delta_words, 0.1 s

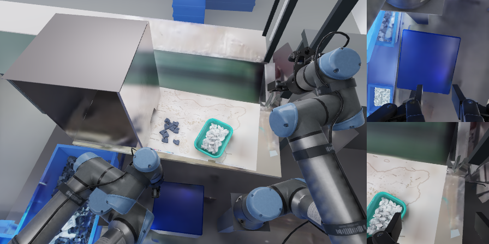R 379 602 511, 3 88 48, 100 -1 -4, 88. L -112 873 221, 0 100 0, -6 0 100, 37. Camera 1035, 0 85 52, 100 0 0

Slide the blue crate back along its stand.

R open 1 L left 9 away 22 ccw 7 close 1
